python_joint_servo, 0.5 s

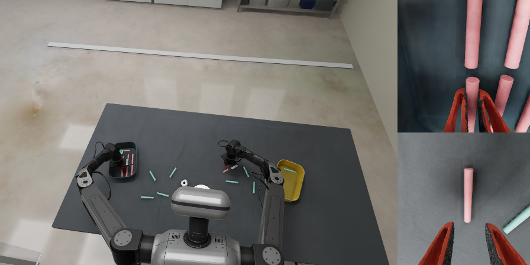R joints 27 163 -109 -12 -82 110, 536 -139 66, 0 0 -100, -80 -60 0, 30. L joints -20 132 -116 6 68 -29, 477 500 18, 0 1 -100, 21 -98 -1, 9. Camera -107 -3 1363, 56 4 -83, 9 -100 2
right.servo_j([0.467, 2.846, -1.904, -0.215, -1.433, 1.912])
right.gripper.move(0.030)
left.servo_j([-0.346, 2.309, -2.027, 0.107, 1.193, -0.506])
left.gripper.move(0.009)

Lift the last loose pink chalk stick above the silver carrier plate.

right.servo_j([0.392, 2.883, -1.988, -0.266, -1.374, 1.890])
left.servo_j([-0.384, 2.278, -1.968, 0.105, 1.230, -0.529])
left.gripper.move(0.024)
